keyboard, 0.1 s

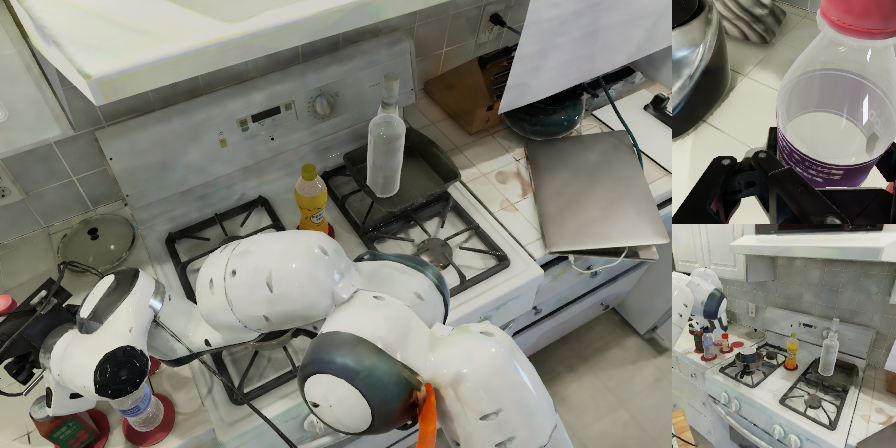R -520 816 389, -73 55 41, 50 1 87, 64. Camera 959, 0 79 61, 100 0 0

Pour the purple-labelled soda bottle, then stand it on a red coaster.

> x40
